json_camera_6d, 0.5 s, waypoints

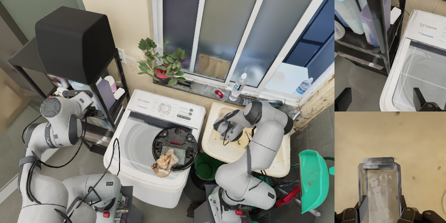R 464 170 1558, -4 31 95, 94 33 -7, 49. L -392 13 987, -2 7 100, 100 -1 2, 88. Camera 1438, 1 -53 -85
{"right": {"position": [0.464, 0.170, 1.558], "rotation": [0.336, -0.891, 0.307, 0.941, 0.332, -0.067], "gripper": 0.049}, "left": {"position": [-0.392, 0.013, 0.987], "rotation": [-0.009, -0.997, 0.074, 1.000, -0.007, 0.019], "gripper": 0.088}}

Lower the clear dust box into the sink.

{"right": {"position": [0.465, 0.171, 1.557], "rotation": [0.332, -0.892, 0.307, 0.942, 0.327, -0.071], "gripper": 0.068}, "left": {"position": [-0.392, 0.013, 0.987], "rotation": [-0.009, -0.997, 0.074, 1.000, -0.007, 0.019], "gripper": 0.088}}
